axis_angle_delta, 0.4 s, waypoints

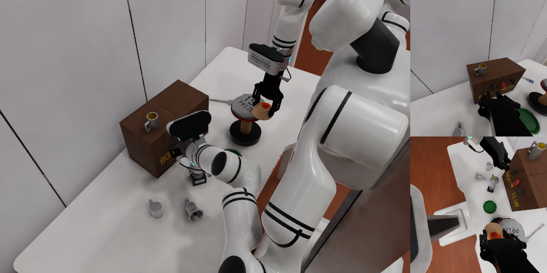R 216 -91 195, 3 18 -98, 96 -28 -2, 52. L 366 143 167, 70 -38 -60, -48 -88 0, 26. Camera 6 583 849, 34 -56 -76, -85 -53 0

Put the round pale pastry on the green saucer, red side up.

right position: -4.0 3.4 -2.0; rotation: -0.61 -0.79 0.12 1.3; gripper: 4.5
left position: -0.1 0.0 0.0; rotation: 0.25 0.96 0.11 0.6; gripper: 2.5
